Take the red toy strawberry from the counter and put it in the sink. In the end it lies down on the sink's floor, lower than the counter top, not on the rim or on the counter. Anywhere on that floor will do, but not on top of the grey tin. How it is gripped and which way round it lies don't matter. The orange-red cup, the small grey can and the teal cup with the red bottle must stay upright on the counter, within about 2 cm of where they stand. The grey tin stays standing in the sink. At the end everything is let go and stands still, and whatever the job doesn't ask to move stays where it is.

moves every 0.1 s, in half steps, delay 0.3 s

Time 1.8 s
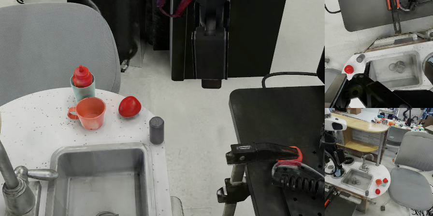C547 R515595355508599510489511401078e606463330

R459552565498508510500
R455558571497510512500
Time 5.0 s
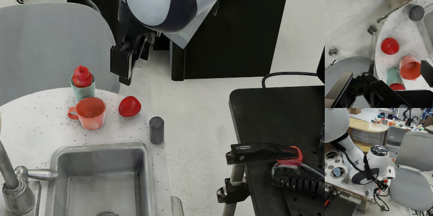C547 R487647409486599507458501409071e559500362

R492500506
R494500505
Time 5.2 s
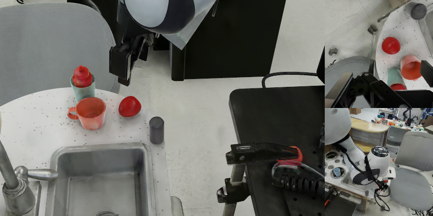C547 R487648409486599507458501409071e559500362

R494500505
R494500505
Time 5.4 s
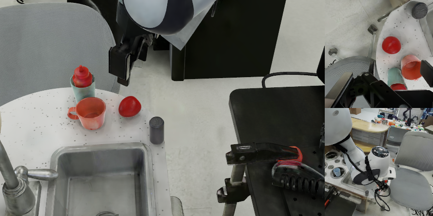C547 R487648410486599507458501409071e559501362

R495500504
hold
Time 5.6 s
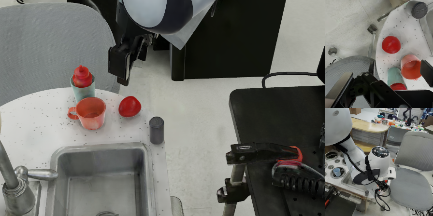C547 R486648410486599507459500409071e559501363

hold
hold
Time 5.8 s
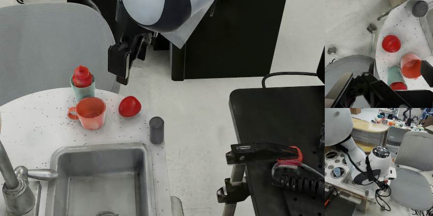C547 R486648410485599506459500409071e559501363

hold
hold
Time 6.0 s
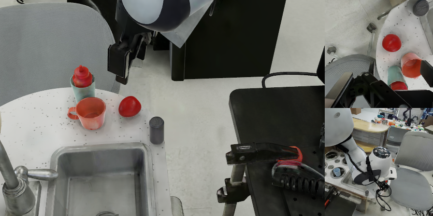C547 R486648410485599506459500409071e559501363

hold
R505518496
R508534494
R510562493500498500500
R508580494
R502588499
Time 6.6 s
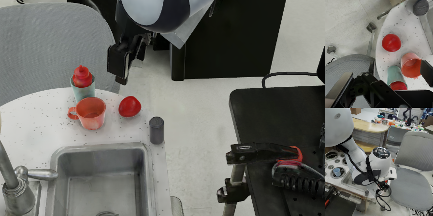C547 R486649410485599506459500409071e559502363

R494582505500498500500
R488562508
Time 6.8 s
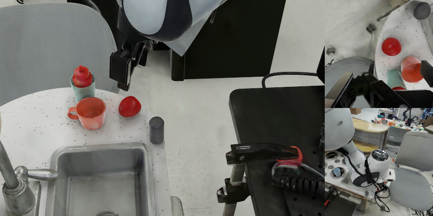C547 R487653409485599506459500409071e558504364

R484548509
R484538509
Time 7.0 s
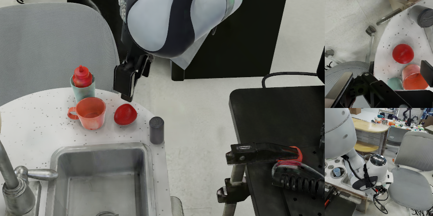C547 R488659409485599506460500408071e556508366

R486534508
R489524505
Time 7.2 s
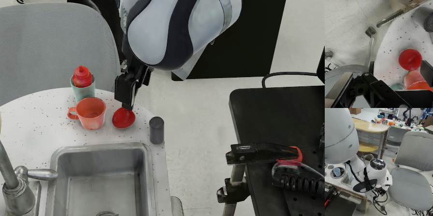C547 R487664409485599506460500408071e555513367

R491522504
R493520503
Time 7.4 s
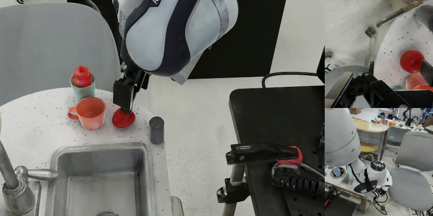C547 R487667409485599506460500408071e554515367

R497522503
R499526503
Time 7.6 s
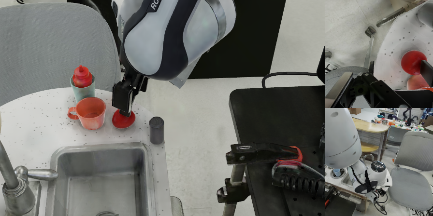C547 R486669410485599506460500408071e553517368

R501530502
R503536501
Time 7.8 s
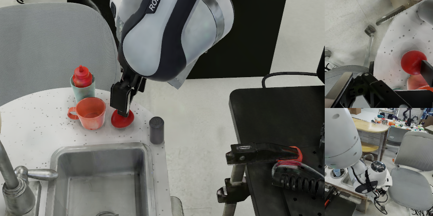C547 R485669410484599506460499408071e553518368

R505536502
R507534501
